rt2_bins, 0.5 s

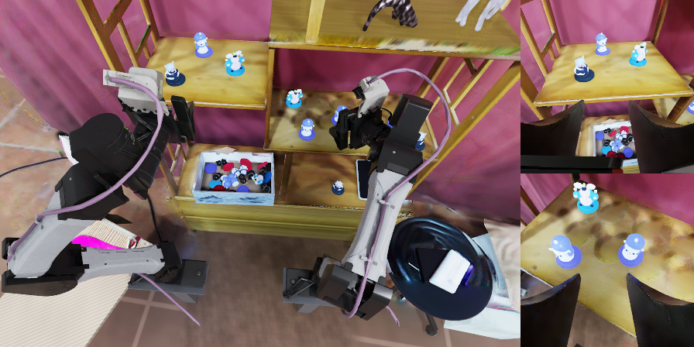R 313 -223 363, 82 46 -33, 50 -87 3, 58. L 209 147 505, 99 -8 8, -8 -100 -1, 58. Camera -196 -47 900, 54 3 -84, 8 -100 1

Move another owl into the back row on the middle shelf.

0 111 165 138 129 124 89 81 128 128 128 128 128 128 84
